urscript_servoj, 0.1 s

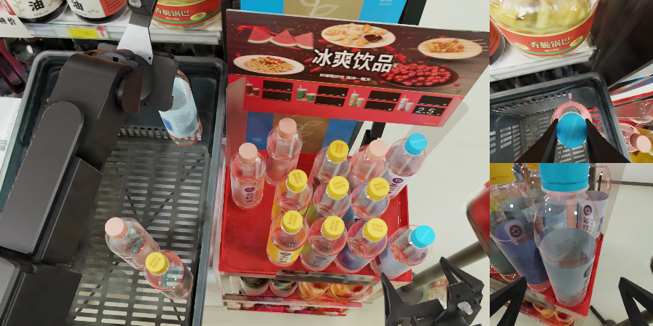R joints 13 6 -2 -123 -7 -2 40, 378 -226 111, 94 1 -34, 1 -100 -1, 99. L joints 87 -18 -76 49 82 -1 -57, 709 91 313, 55 -38 -75, -52 -85 4, 28. Camera 309 70 870, 39 -10 -92, -24 -97 0
servoj([0.2258, 0.1017, -0.0298, -2.1471, -0.1140, -0.0317, 0.6973]) # right
rq_move(2) # right
servoj([1.5220, -0.3131, -1.3239, 0.8614, 1.4292, -0.0182, -0.9869]) # left
rq_move(183) # left

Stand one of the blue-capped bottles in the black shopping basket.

rq_move(3) # right
servoj([1.4624, -0.3304, -1.3450, 0.8720, 1.4026, -0.0177, -0.9335]) # left
rq_move(255) # left
